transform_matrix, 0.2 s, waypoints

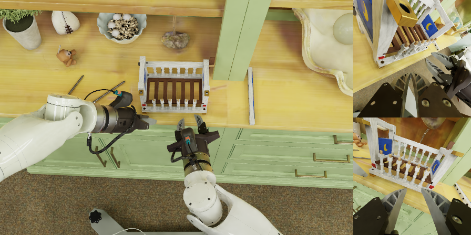R 510 -64 51, 93 11 -36, 21 -94 26, 31. L 505 44 57, 26 -69 -68, -46 -70 54, 0. Camera 85 -26 1048, 40 0 -92, 0 -100 0
right matrix: 0.312 0.210 0.926 0.510 0.315 -0.943 0.108 -0.064 0.896 0.259 -0.361 0.051; gripper: 0.031
left matrix: 0.847 -0.463 0.259 0.505 -0.173 -0.702 -0.691 0.044 0.502 0.540 -0.675 0.057; gripper: 0.000

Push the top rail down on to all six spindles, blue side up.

right matrix: 0.313 0.304 0.900 0.509 0.513 -0.851 0.109 -0.072 0.799 0.428 -0.422 0.065; gripper: 0.032
left matrix: 0.847 -0.464 0.258 0.505 -0.174 -0.702 -0.691 0.044 0.502 0.540 -0.675 0.057
